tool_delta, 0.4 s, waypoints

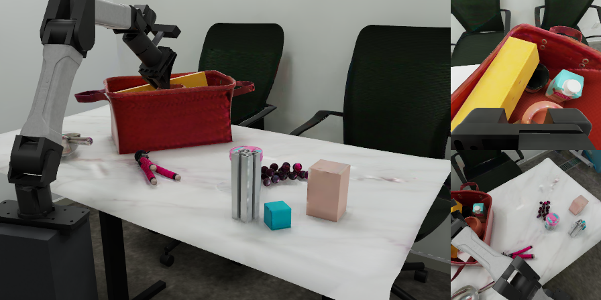R -181 289 1380, 45 73 51, 75 0 -66, 16. Camera 432, 0 32 95, 100 1 0

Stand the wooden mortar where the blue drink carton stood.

R565499428502516505484
